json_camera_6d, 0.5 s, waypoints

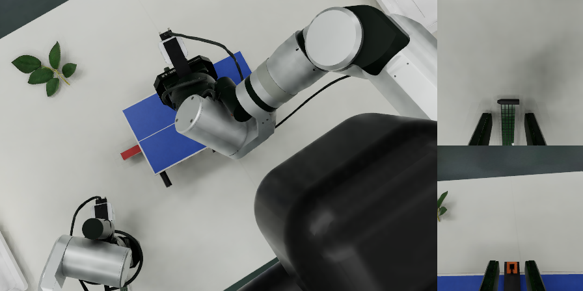R -78 -147 1057, -32 -51 80, 89 -45 7, 26. L -210 229 1124, 0 16 99, 98 -20 3, 35. Camera 1167, 0 -16 -99
{"right": {"position": [-0.078, -0.147, 1.057], "rotation": [-0.326, -0.731, -0.600, 0.889, -0.453, 0.070], "gripper": 0.026}, "left": {"position": [-0.210, 0.229, 1.124], "rotation": [-0.199, -0.967, 0.157, 0.980, -0.197, 0.028], "gripper": 0.035}}

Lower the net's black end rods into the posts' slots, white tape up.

{"right": {"position": [-0.078, -0.147, 1.057], "rotation": [-0.325, -0.730, -0.601, 0.889, -0.453, 0.069], "gripper": 0.026}, "left": {"position": [-0.208, 0.229, 1.132], "rotation": [-0.189, -0.972, 0.142, 0.982, -0.187, 0.030], "gripper": 0.000}}
